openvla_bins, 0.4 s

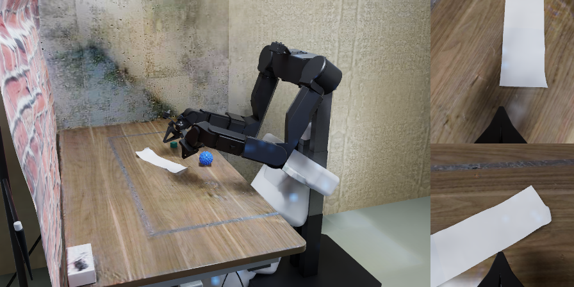R -235 -14 2100, -71 70 -1, -33 -32 89, 0. L -132 54 1882, -45 64 62, 65 -25 72, 0. Camera 791, 0 -94 -34

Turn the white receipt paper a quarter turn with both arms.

113 128 127 132 133 119 0 107 119 156 119 167 133 0
